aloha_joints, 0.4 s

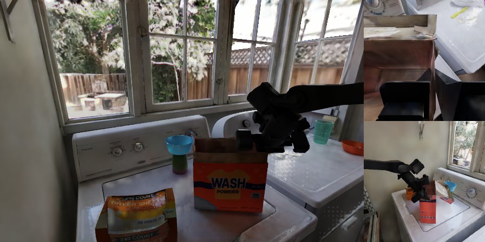R joints 4 96 81 -44 23 30, 421 -39 205, 51 -36 -78, -55 -84 2, 1. Camera 86 418 462, 85 -43 -30, -45 -89 0
[0.065, 1.673, 1.419, -0.763, 0.398, 0.524, 0.02]

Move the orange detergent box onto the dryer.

[0.029, 1.670, 1.491, -0.832, 0.388, 0.505, 0.00]
